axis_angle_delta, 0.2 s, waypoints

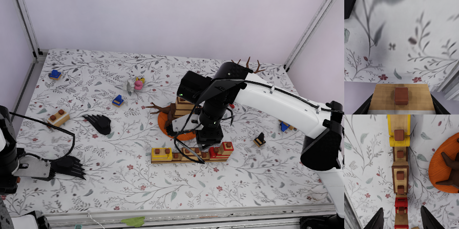R 253 -10 111, -1 -1 -100, 100 1 -1, 53. L 168 514 45, 1 25 -97, -100 -4 -2, 63. Camera -122 206 699, 62 -18 -77, -10 -98 15

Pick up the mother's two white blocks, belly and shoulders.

right position: 0.0 0.0 0.0; rotation: 0.09 -0.04 -1.00 0.1; gripper: 5.3
left position: -0.1 -1.5 1.7; rotation: -0.23 -0.13 0.96 13.3; gripper: 5.0
